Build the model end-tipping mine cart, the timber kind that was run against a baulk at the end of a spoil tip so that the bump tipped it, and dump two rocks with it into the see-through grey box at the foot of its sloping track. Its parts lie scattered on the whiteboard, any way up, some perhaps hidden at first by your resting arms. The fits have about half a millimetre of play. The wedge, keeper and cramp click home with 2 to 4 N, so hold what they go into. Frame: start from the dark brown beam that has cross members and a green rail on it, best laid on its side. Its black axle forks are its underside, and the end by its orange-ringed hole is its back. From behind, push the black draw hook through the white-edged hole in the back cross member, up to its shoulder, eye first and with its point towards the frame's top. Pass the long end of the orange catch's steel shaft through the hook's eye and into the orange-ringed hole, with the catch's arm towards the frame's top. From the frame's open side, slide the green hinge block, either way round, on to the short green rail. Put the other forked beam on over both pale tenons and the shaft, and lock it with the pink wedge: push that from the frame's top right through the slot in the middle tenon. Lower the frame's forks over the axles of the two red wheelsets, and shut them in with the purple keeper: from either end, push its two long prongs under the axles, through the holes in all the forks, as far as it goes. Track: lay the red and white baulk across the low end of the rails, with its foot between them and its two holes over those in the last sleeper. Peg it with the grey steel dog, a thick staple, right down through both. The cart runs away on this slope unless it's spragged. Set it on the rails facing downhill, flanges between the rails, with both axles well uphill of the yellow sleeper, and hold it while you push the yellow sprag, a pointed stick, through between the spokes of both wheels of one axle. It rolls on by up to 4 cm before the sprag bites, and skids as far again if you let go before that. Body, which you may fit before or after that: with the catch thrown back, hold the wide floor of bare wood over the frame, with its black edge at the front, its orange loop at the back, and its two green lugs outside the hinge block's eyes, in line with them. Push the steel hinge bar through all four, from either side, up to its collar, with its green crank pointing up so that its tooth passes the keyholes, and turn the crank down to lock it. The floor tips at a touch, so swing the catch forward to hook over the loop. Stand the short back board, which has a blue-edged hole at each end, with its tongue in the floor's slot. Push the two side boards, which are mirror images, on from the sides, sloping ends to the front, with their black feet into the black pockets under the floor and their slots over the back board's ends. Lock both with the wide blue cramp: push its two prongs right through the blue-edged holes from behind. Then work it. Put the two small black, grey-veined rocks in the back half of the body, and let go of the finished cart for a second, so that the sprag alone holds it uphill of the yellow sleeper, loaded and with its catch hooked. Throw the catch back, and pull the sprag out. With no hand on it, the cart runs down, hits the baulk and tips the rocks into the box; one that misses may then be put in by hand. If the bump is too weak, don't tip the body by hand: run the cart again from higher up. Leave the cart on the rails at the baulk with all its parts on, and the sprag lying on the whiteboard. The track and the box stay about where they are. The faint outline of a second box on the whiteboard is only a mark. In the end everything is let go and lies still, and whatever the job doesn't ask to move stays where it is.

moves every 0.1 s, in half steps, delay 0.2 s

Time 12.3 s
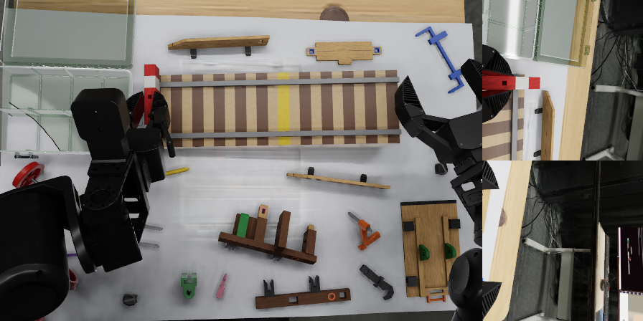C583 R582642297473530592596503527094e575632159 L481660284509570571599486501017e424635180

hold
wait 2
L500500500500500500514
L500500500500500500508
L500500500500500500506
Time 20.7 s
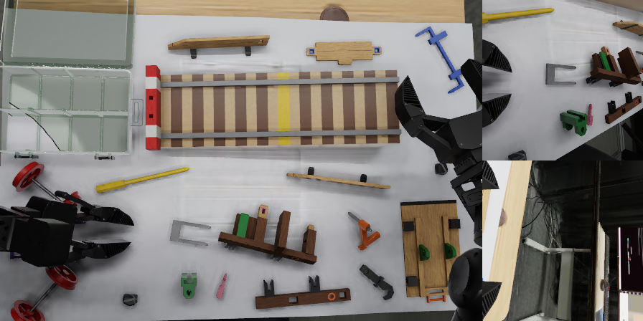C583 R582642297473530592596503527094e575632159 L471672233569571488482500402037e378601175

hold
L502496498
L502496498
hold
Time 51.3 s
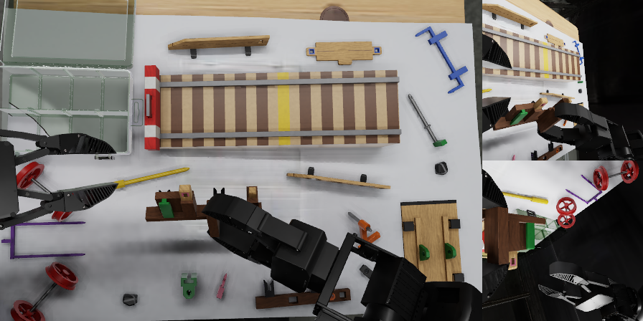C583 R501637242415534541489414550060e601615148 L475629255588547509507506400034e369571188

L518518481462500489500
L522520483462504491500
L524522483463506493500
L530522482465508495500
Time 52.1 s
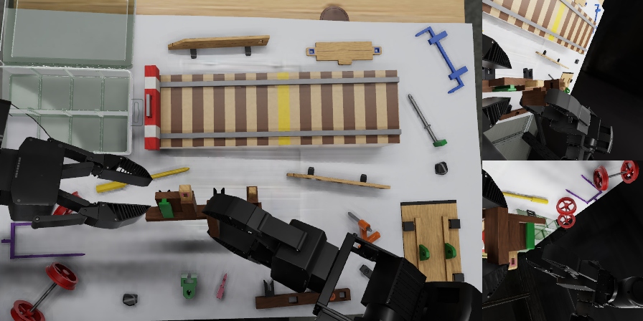C583 R501637242415534541489414550060e601615148 L485636247592535483500458409034e374582198

L518508496494504501500
L514508496
L512506496496502499500
L512508496494502501500
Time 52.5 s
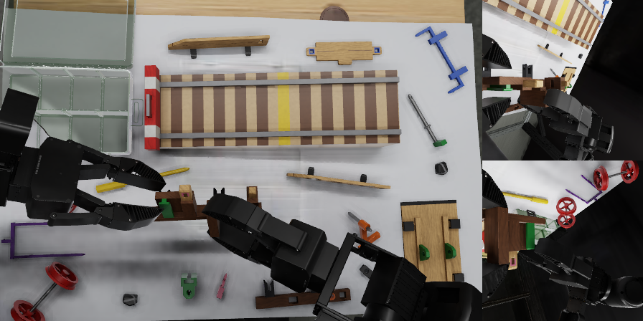C583 R501637242415534541489414550060e601615148 L488637246592535479498454411034e376585202

L512510496
L512506496496502501500
L506504499
hold
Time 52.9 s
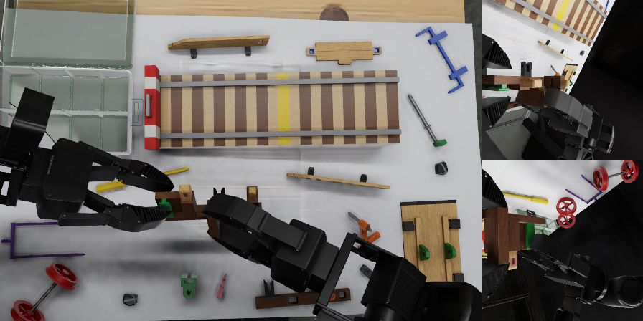C583 R501637242415534541489414550060e601615148 L490639245591534477497451413034e377586203

hold
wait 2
L512506496502498500500
L519510493
L522508487
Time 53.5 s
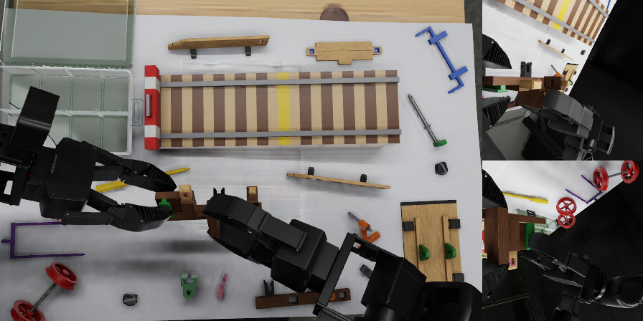C583 R501637242415534541489414550060e601615148 L491639246591535478497451413034e378587204

L519506491
L515506494
L513506494
L513508494
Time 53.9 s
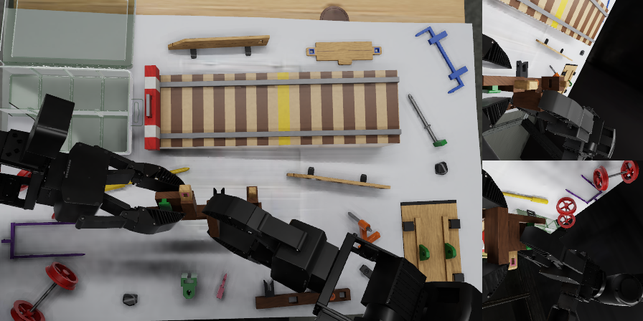C583 R501637242415534541489414550060e601615148 L495641244591534478497451413034e379589205

L513506494
L509504495
L508502497
L506502497500500500466
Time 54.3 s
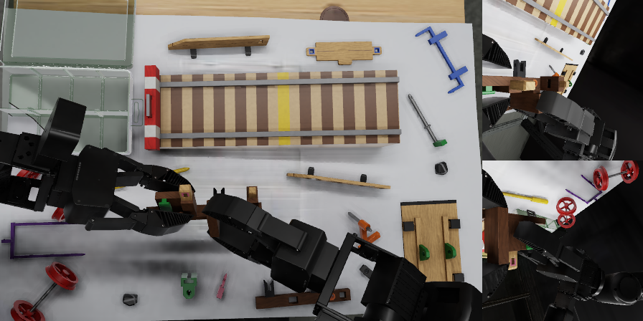C583 R501637242415534541489414550060e601615148 L497642244591534478497451413034e379590205

L502502498500500500466
L500502498500498500476
L500502498500498500483
L500502498500500500483
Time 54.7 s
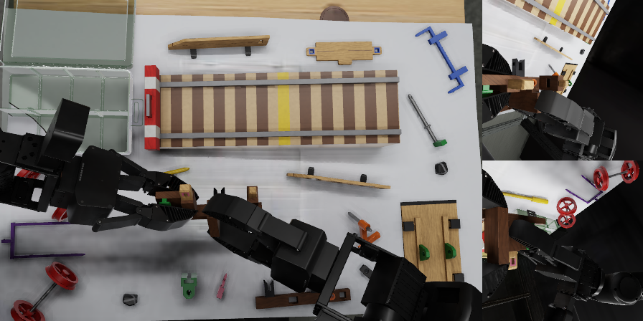C583 R501637242415534541489414550060e601615148 L497642243591534478497451413018e380591205

L500502498500500500483
hold
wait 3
R498500500500500502514
R498500502500500502510
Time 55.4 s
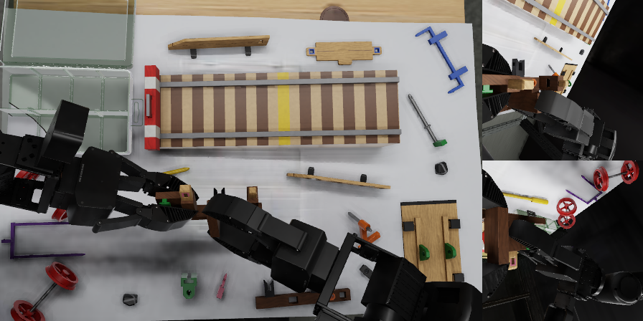C583 R501637242415534541489414550060e601615148 L497642243592534478498451413018e380591205

R500498502500500500508
hold
hold
R500504502
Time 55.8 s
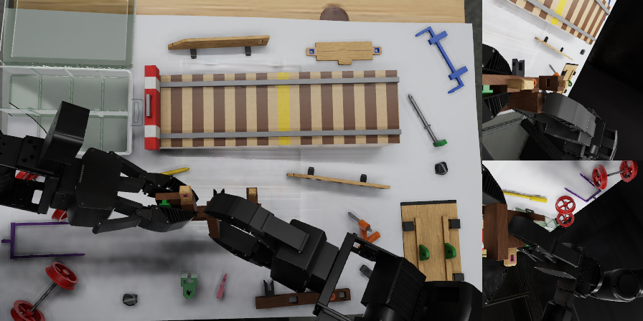C583 R501637242415533540490414550069e601615148 L497642243591534478498451413018e380591205

R500504502
R515498494
R529492488
R536490485 L491504519501490496490
R536490483 L481508537503480492490
R536486499495506495500 L503532534507478493490
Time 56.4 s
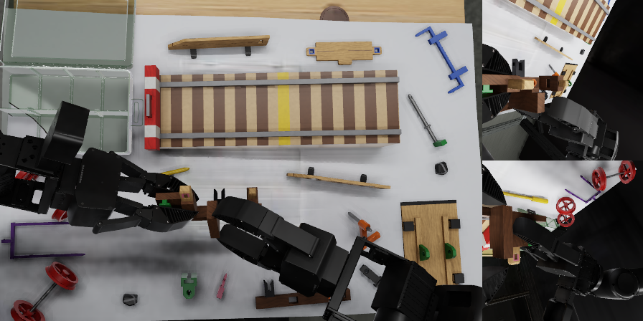C583 R505635240415533540490414549069e603612146 L497642244592533480499451413018e380592204

R536482515491510491500 L533550522514482496490
R531478518491508491500 L543548506514488496490
R538480527488512487500 L543544492518498502490
R550478540484518484500 L546544486523508507490
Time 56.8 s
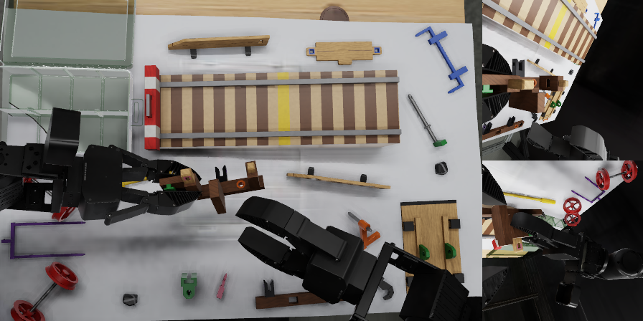C583 R512631242418539542489417554069e606608144 L501649250595530496509459409018e381596203

R541480533488514487500 L540530484519510505490
R541480535491512491500 L531524488517510506490
R552482539487516492500 L528524484519512507490
R556478541489518491500 L530522484517514508490
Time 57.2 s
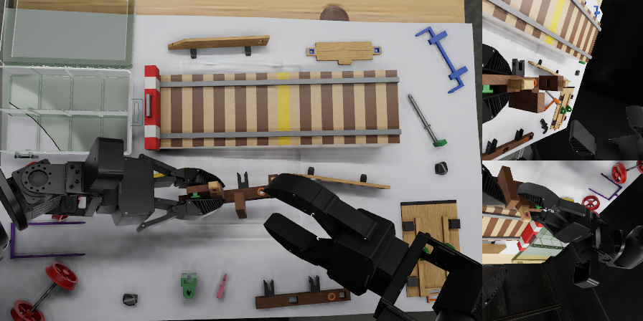C583 R521627248426550545488425565069e607608146 L508657247593536495505474403018e386602205

R558478537489514495500 L528520484517514508490
R561480536490514499500 L528518482517516508490
R568482539492516499500e493512509 L526518480517516508490
R569484529495512507500e485512496 L523518479517518508490
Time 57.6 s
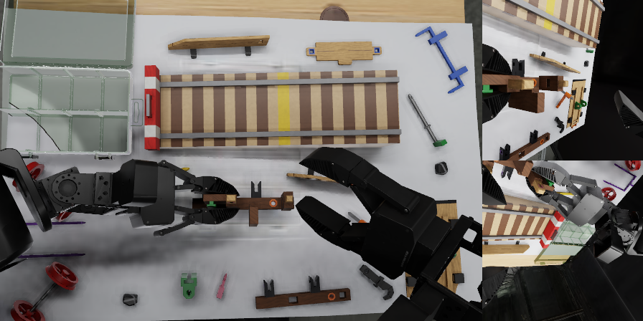C583 R532623255433556548494431572069e608609149 L514662243590543491496487401018e389604208

R566486521498508512500 L521518479515516506490
R561496518496508513500 L520514481511514505490
R548498514497508510500 L514512486509510505490
R539500505499504510500 L507510495506506503490
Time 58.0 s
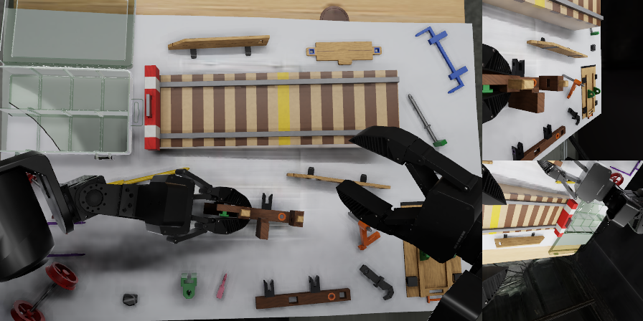C583 R544619260431553550503433574069e606610148 L518665239587548486485498401018e392606210

R532502498499500510500 L504508497
R530504498497500510500 L502508500
R524504499499502508500 L500508500
R522504499499502506500 L502508498
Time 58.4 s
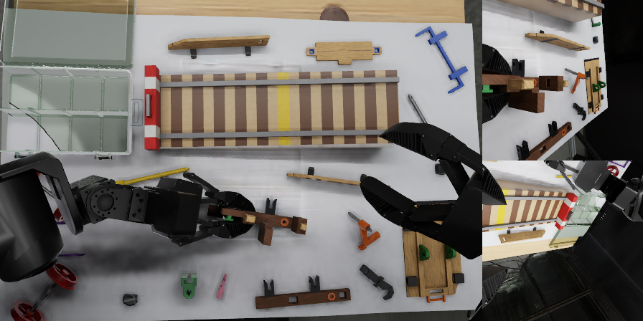C583 R549618260427547551509433574069e605611147 L519667239585550486483501401018e394607211

R520504497499500508500 L502508498
R520504497499500508500 L502508498
R514506500 L500504498
R506506501 L502504498
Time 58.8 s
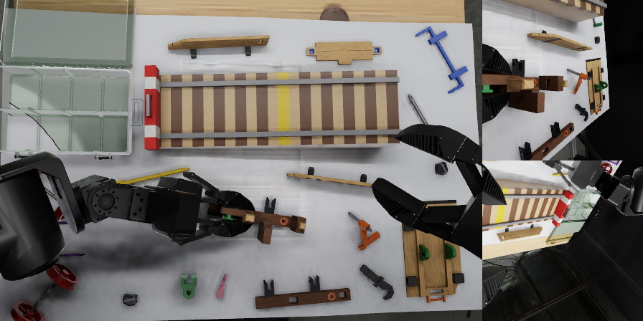C583 R552618259425542551512433573069e604611146 L519669239585550486483501401018e394608211

R504506499 L502506498
R504506499 L500506498
R504506499
R502506500
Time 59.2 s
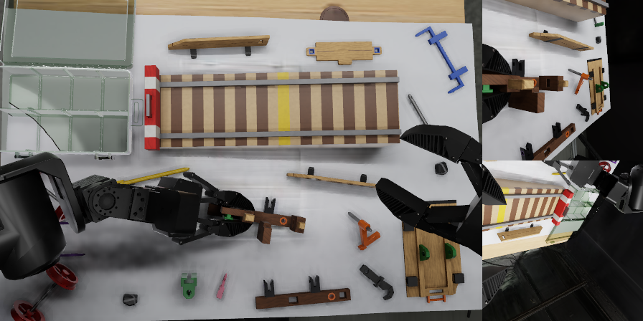C583 R553618259425542551513433574069e604611146 L519669239585550486483501401018e394608211

R502504500
R502504500
R502504500
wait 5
R523484491496500501500 L500500500500500500514
R544464482494500501500 L500500500500500500511
R537472491 L500500500500500500509
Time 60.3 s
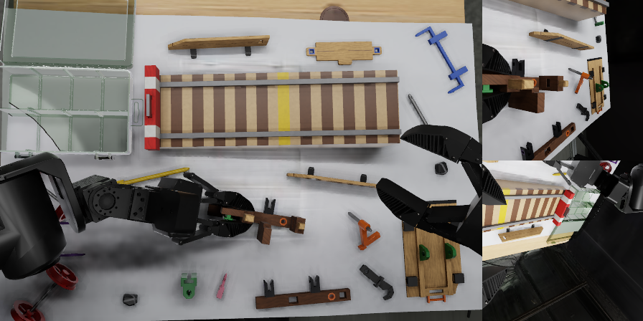C583 R554617258424542550513435575069e604611145 L519669239586550485483500402018e394608211

R540484484490500501500 L486492504
R550484471478498505500 L473484506
R559484474478502503500 L471480508
R554498468476504501500 L471476508
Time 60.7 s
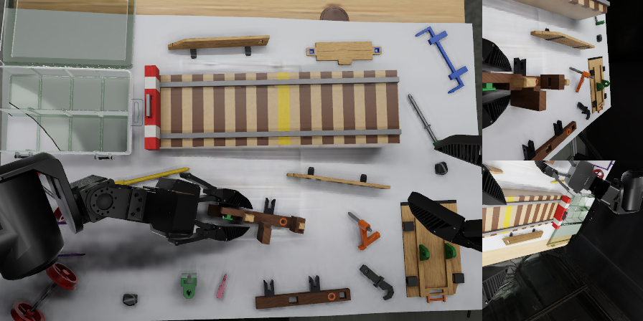C583 R563612254423545545514443581069e606608144 L516669239585550485482500402028e393607210

R555514458470504502500 L465472509
R540512468476502501500 L473478510
R532520467478506499490 L473480510
R532532455473508498490 L469476506
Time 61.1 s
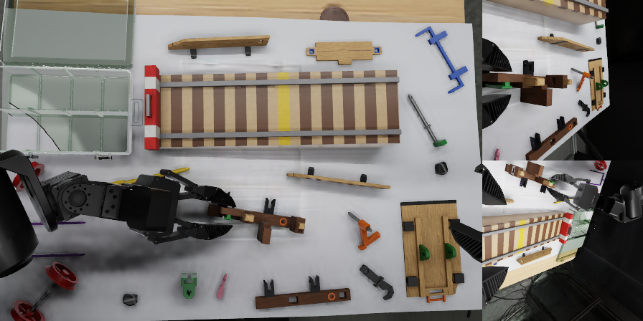C583 R573614247423551538516458590069e608603140 L510665240585550485483500402028e388603208

R525528460478508499492 L471480508
R519530461481510497489 L489486506
R518540453477512493491 L498492502
R516540455479512495494e490464459 L500494502
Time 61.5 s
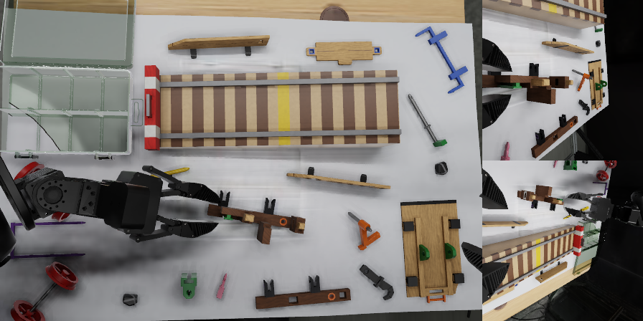C583 R579620239426558534521473594059e607599135 L505662241585550485483500402028e385600206

R512540456483512494490e486462458 L500494502
R512548452481516491492 L500496502
R508546455481516491494 L500496502
R502546455483516492490
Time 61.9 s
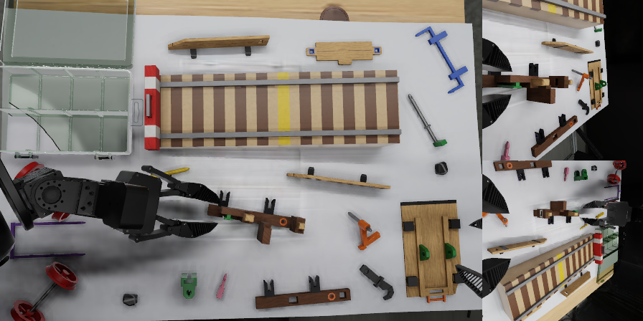C583 R582630229433567531530486594048e603593126 L505662241585550485483500402028e385600206

R502552455485518492492
R498552454485518492494
R494552454487518492500
R492554455489518491500
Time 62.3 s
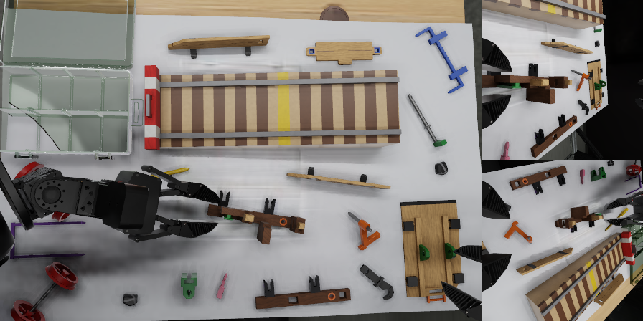C583 R584640220442575531542495591039e595589118 L505662241585550485483500402028e385600206

R490554457487518492500
R486554459489518491500
R483548464491518493500e476460475
R483542468493514495500e489456481
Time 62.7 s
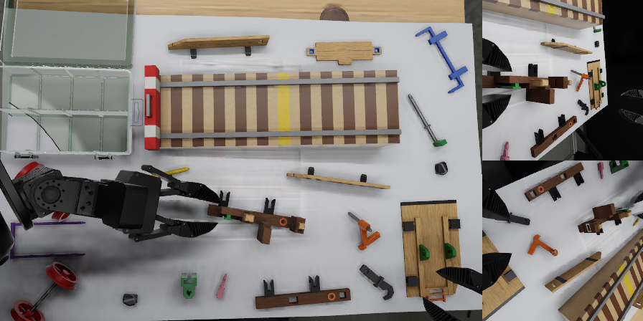C583 R584652212452582532554498584039e588584111 L505662241585550485483500402028e385600206

R486534472493510495500
R490520483496506499500
R489516491498504500500
R491520495500504498500e518474502
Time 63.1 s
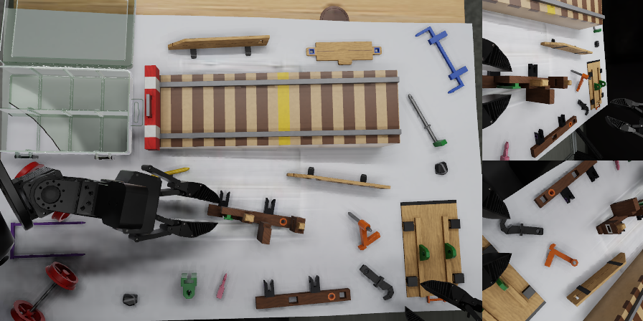C583 R582659207458585533561500579039e585578108 L505662241585550485483500402028e385600206

R491518493e523470503
R490516487496502501500
R493514493
R493514495498502498500
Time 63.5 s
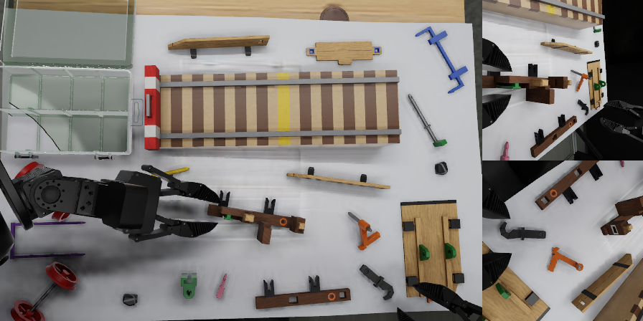C583 R581662205460585533563499578039e587574108 L505662241585550485483500402028e385600206

R494514497e515484504
R492510497500502500500e519480505
R494506497
R495502497
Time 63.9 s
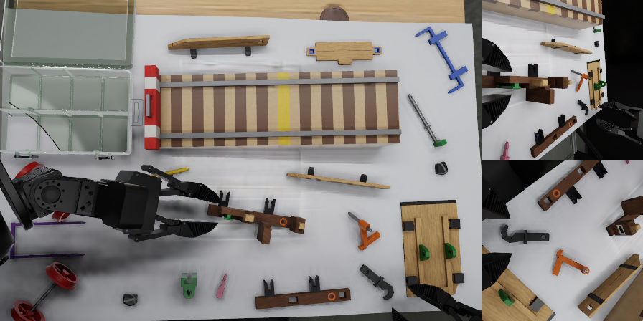C583 R580665205461586533564499577039e588573108 L505662241585550485483500402028e385600206

hold
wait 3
R493512505
R489522510500502498500
R487522512
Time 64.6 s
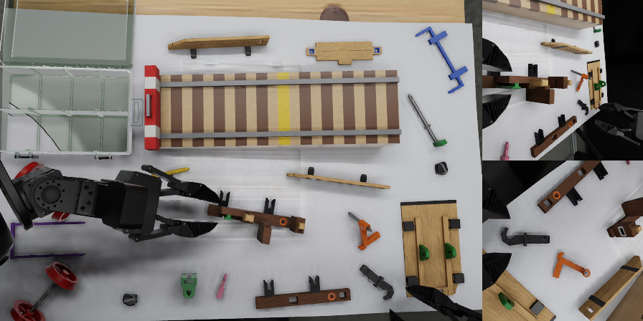C583 R579666204461586533564500576039e589573109 L505662241585550485483500402028e385600206

R491510507
R493508507
R495512509e515504508
R493514509e517506510
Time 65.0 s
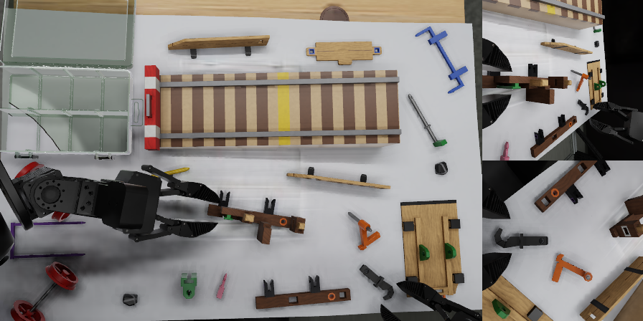C583 R577669205462586533565499576039e590575110 L505662241585550485483500402028e385600206

R493512507
R495512507
R497510506
R497508505
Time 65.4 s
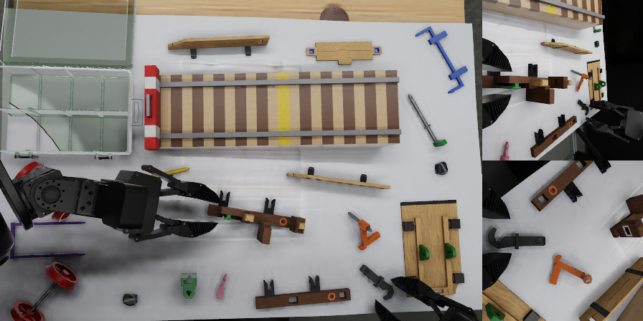C583 R576672206462586533565499576039e592576111 L505662241585550485483500402028e385600206

R499502504500502500460
R500500502500502500460
R503500504500500500470
R502502502500500500476
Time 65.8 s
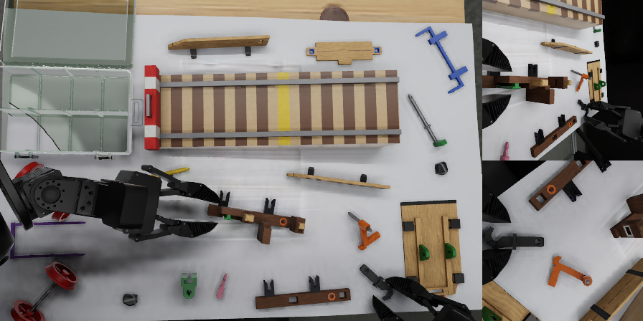C583 R575672207462586533565500576024e593577112 L505662241585550485483500402028e385600206

R502502502500500500476
R504502501500500498476
R504502501
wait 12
R502488502
R502474502
R486460514502498502490
R472454528505494503490
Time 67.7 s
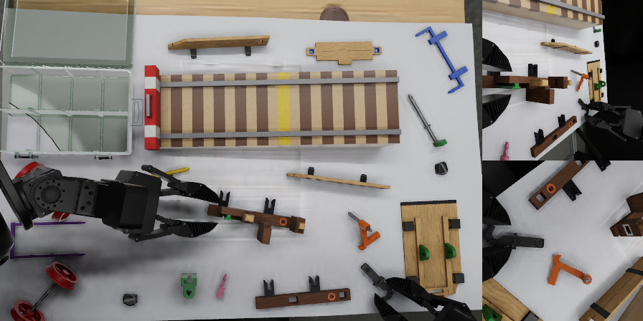C583 R576670207462587533565500576025e593577112 L505662241585550485483500402028e385600206

R456466544507488505490
R449478555511482507490
R445486554511482507490
R447490554509478505490
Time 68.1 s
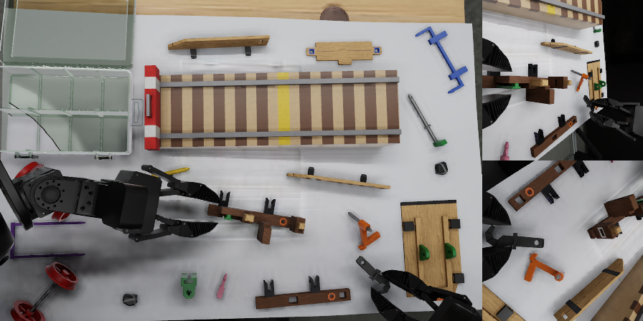C583 R569664214458584533560499580025e597579115 L505662241585550485483500402028e385600206

R447492558509476505490
R455494555509476505490
R468500545504476501490
R477500537502476500490
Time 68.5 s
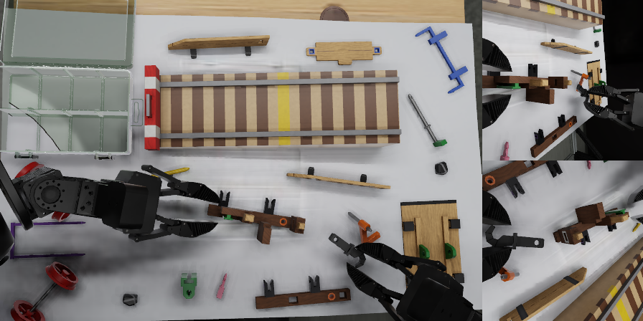C583 R559663225450581531547496588025e606587126 L505662241585550485483500402028e385600206

R482498533502478500490
R489500522502486500490
R500500516497480494490
R508502511490474489490
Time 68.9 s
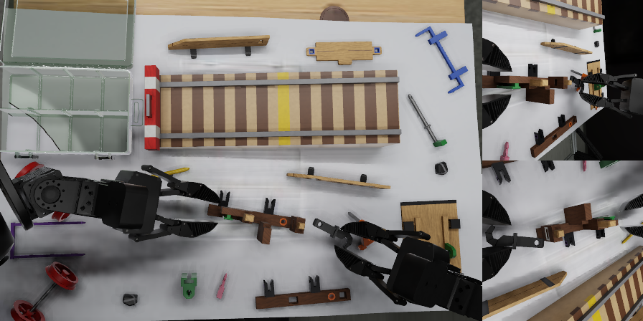C583 R555663231447581524534494594025e614591138 L505662241585550485483500402028e385600206

R508500513495482491490
R497504506497490496490
R492510497495494497490
R492510497495494497490
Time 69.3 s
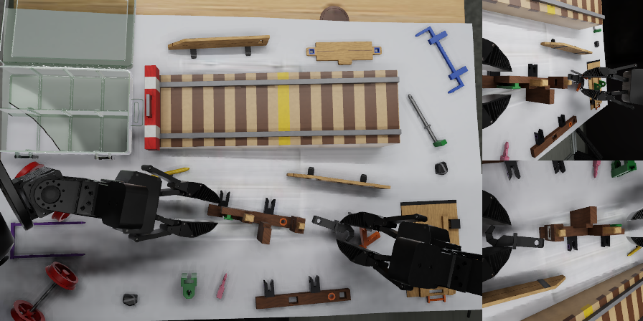C583 R556664232449585514521497598025e620591147 L505662241585550485483500402028e385600206

R490508497495494497490
R492508499495494497490
R494504499
hold
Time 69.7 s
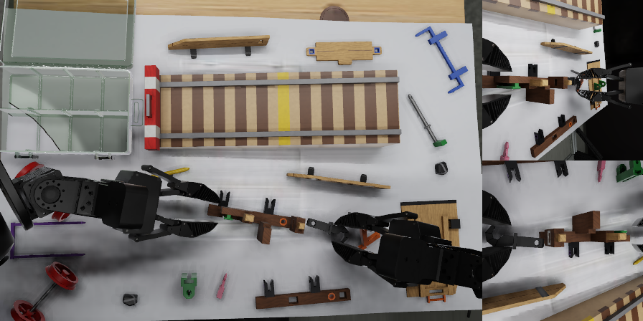C583 R555666231451587509518500598025e622591151 L505662241585550485483500402028e385600206

hold
hold
R498498500496496501490
R498498500494490501490
R501498504494488501490
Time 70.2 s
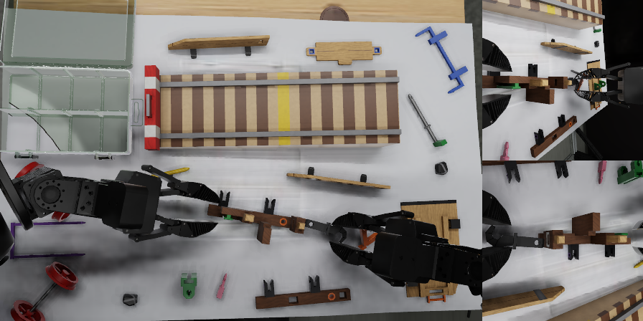C583 R554667231451587506516502599025e623590154 L505662241585550485483500402028e385600206

R500498502492490501490
R498498502496494501490
R496498503
hold
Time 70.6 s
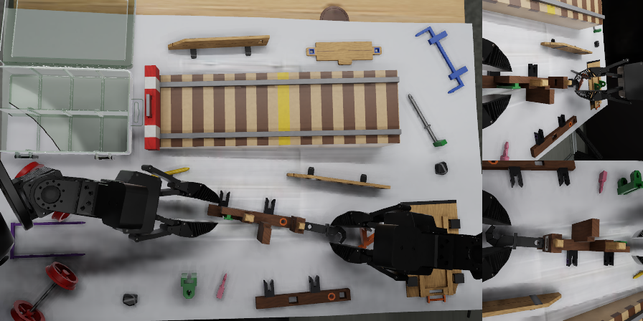C583 R554666231450587499509506599025e624590159 L505662241585550485483500402028e385600206

hold
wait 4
R496498503
R492500503
R492500501
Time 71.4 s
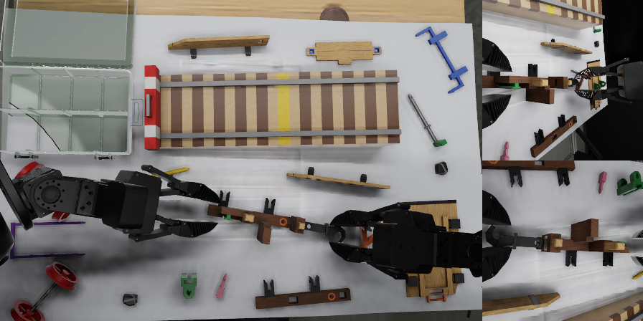C583 R554666231450587499509506599025e625590160 L505662241585550485483500402028e385600206

R492500499
R494498501
hold
hold
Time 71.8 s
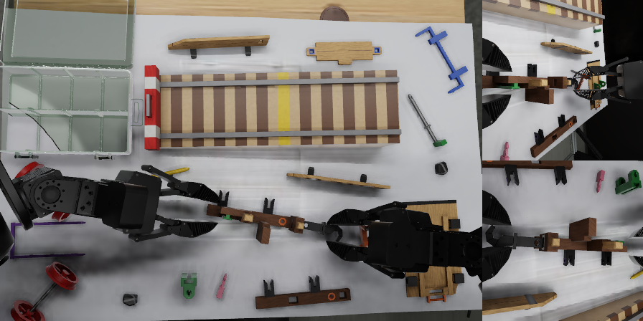C583 R552666232450587499509506599025e625590161 L505662241585550485483500402028e385600206

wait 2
R498500500
R496500503500498502490
R488500504
R482502504
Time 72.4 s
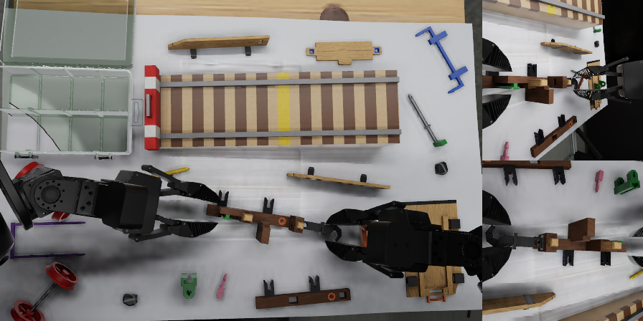C583 R551666232449586499508506599025e625591162 L505662241585550485483500402028e385600206

R478502505
R478500503
R486500502
R488500502
